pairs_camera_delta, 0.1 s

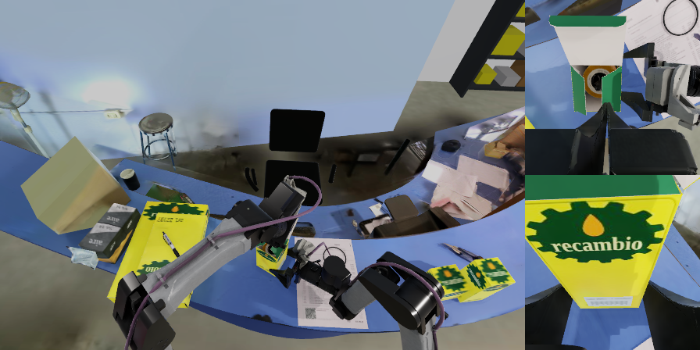R 51 275 878, -85 -34 41, 52 -63 58, 74. L 43 172 756, 28 18 94, 85 40 -33, 0. Camera 885, 1 -66 -75

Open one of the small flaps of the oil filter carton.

R: position x=-1 y=-2 z=+0 rotation rx=+0.2 ry=+0.1 rz=+0.1 grip=-40 | L: position x=-1 y=+1 z=+1 rotation rx=-0.1 ry=+0.0 rz=+0.1
